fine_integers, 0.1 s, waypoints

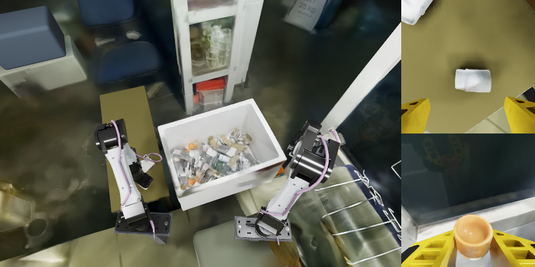R 322 -534 402, 13 -93 -34, -99 -13 -3, 28. L 252 327 113, 10 4 -99, -49 -87 -9, 72. Camera -157 3 1281, 51 2 -86, 4 -100 0
32198,-53443,40182,15620,-14001,11239,2848,25173,32701,11320,-29711,7863,-1327,7216

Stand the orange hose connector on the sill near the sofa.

30768,-53948,39956,14728,-14405,10779,2202,24134,32750,10909,-29481,8302,-688,7360
